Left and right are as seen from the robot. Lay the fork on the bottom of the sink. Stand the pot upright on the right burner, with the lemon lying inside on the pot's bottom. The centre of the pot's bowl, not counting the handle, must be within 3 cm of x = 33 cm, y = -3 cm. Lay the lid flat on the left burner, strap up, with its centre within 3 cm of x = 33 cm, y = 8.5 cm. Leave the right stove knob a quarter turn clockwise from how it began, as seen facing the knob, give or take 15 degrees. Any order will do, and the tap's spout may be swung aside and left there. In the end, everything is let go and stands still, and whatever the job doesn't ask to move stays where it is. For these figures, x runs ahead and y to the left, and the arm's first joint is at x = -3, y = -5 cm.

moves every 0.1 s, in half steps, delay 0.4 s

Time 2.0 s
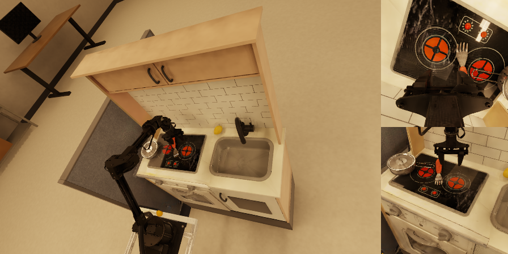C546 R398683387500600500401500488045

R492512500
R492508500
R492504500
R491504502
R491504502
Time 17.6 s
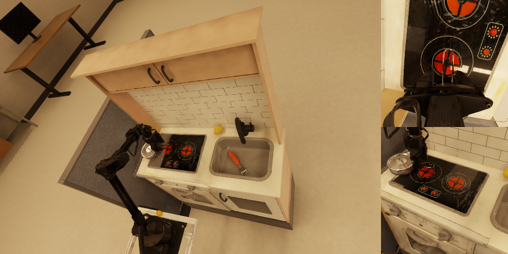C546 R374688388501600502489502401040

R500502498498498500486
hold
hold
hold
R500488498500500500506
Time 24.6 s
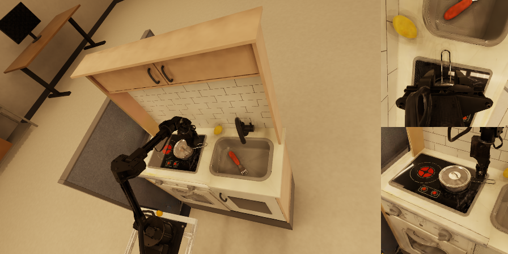C546 R422681376501600500485500401036

R461500503500524500500
R465502504500522500500
R469502502500524500500
R471504503500524500500
R473504501500524500500
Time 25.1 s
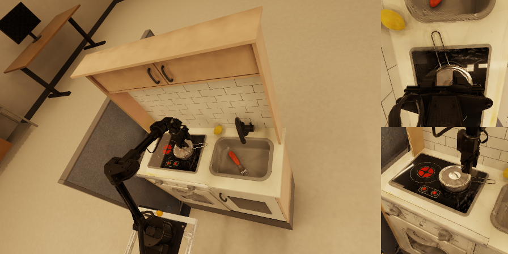C546 R413679377501600500462500407030

R477506502500524500500
R479506504500514500500
R479506504500506500500
R477510502
R479512502
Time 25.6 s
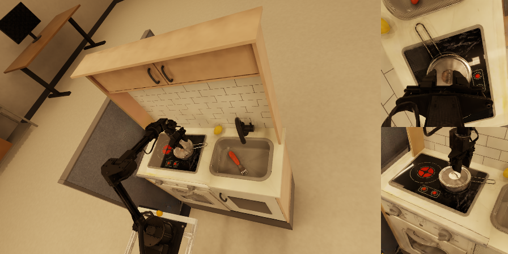C546 R408679377501600499441499419030

R484514501
R486518501
R490516500
R492510499
R492508499
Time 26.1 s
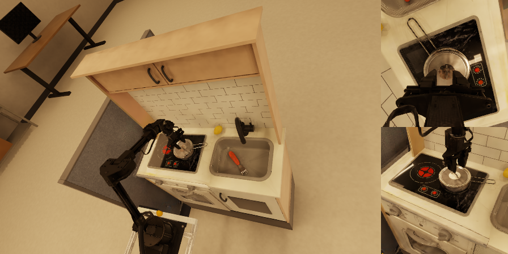C546 R405680378501600499437500422030

R494506499
R494506501
R494508501
R494506501
R496504499
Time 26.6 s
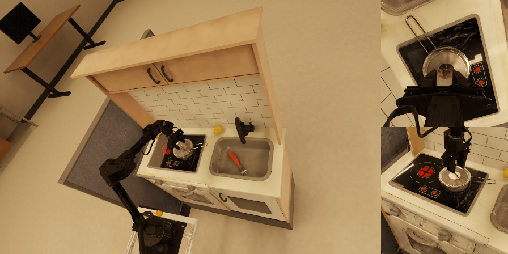C546 R404681378501600500437501422030

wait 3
R500512498
R498522498
R498524498
R500520498
R500514498
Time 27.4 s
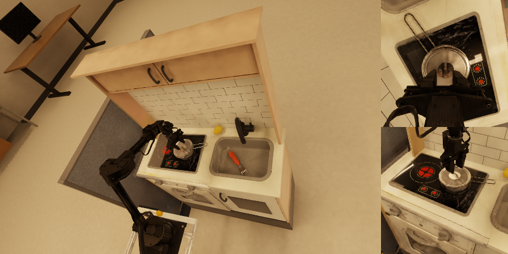C546 R403682378501600500437501422030

R500512500
R502506500500500500471
R502502500500500500471
R500502498500500500484
hold
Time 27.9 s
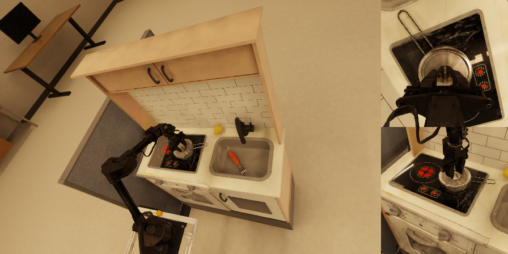C546 R403686378501600500437501422030

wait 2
R502490500
R502476500
R502460502
R501450504
R501460504
R501474506
R502486502
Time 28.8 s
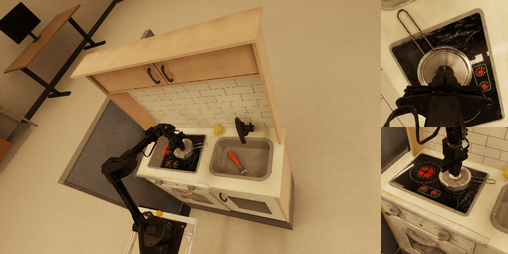C546 R403686377501600499438500422003

R502488502
R502488502
R502488502
R502490502
R502494500
hold
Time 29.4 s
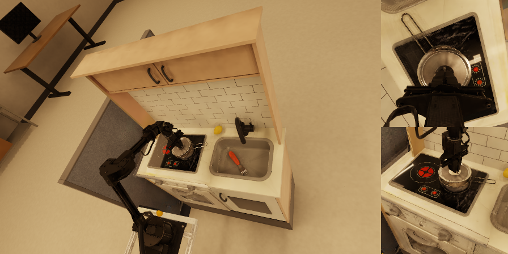C546 R403682377501600498438499422003

hold
hold
hold
R478502508500506500498
R457504514500512500498
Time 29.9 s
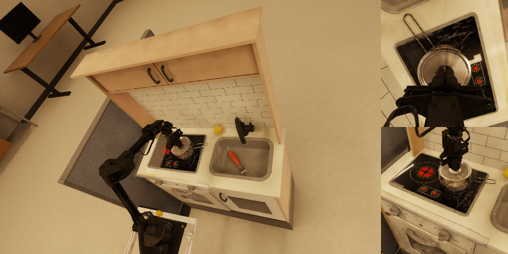C546 R403681378501600499438500422003

R435506520500512500498
R422510524498510500498
R427512521498506500498
R425518520498506500498
R425522520498508500498
R431522520498506500498
R451544511
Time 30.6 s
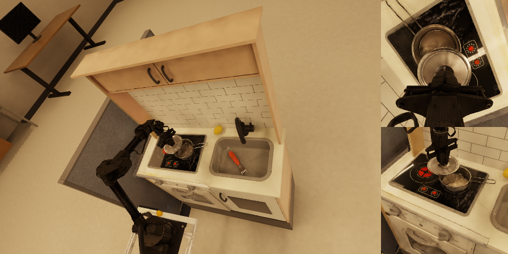C546 R392680382501600501427501431003

R471566505
R488564498
R495552495
R497534495
R499528496
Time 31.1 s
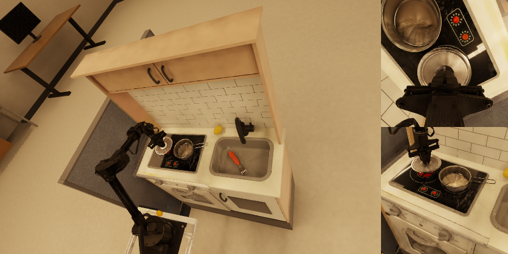C546 R378685387501600500423501436003

R498518498498500500518
R496514497498500500518
R496510497500500500512
R498510498
R499510496
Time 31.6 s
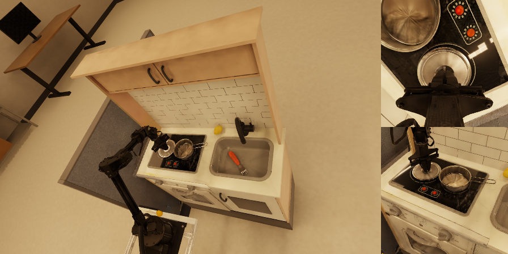C546 R377692387502600501423502436005

R497510495
R499508496
R498486498
R498462502
R499438504
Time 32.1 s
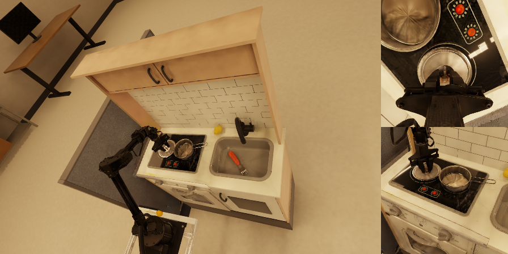C546 R377693388502600501423502436019

R500420508
R502440513
R500470508
R500488502
R502490502
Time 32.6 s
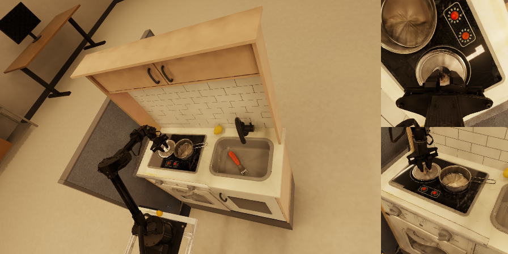C546 R377688386502600497423499436019

R502492500
R502492500
R500494502
R500496502
R502496500
